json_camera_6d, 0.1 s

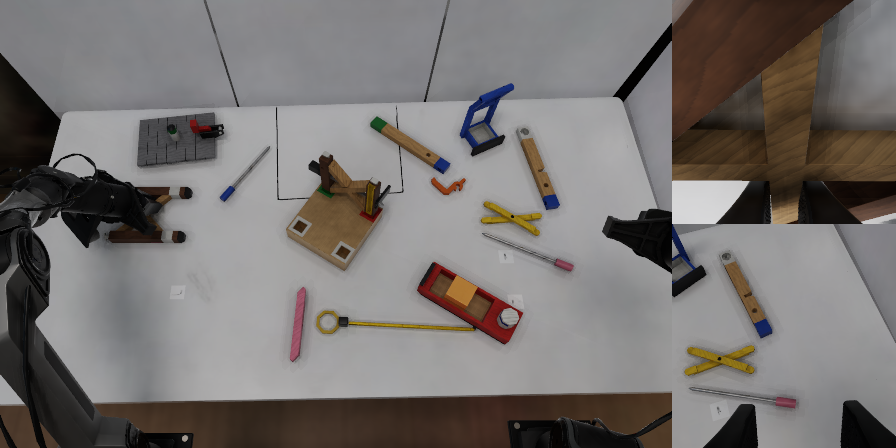R 388 1 590, 23 -29 93, 96 24 -16, 36. L -354 -36 957, 38 5 92, -70 -64 32, 12. Camera 861, -2 -43 -90
{"right": {"position": [0.388, 0.001, 0.590], "rotation": [0.181, -0.926, -0.332, 0.957, 0.244, -0.158], "gripper": 0.036}, "left": {"position": [-0.354, -0.036, 0.957], "rotation": [-0.609, 0.765, 0.208, -0.697, -0.642, 0.319], "gripper": 0.012}}

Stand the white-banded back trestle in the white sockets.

{"right": {"position": [0.388, 0.001, 0.590], "rotation": [0.181, -0.926, -0.332, 0.957, 0.243, -0.157], "gripper": 0.037}, "left": {"position": [-0.355, -0.044, 0.937], "rotation": [-0.610, 0.765, 0.207, -0.697, -0.642, 0.320], "gripper": 0.000}}
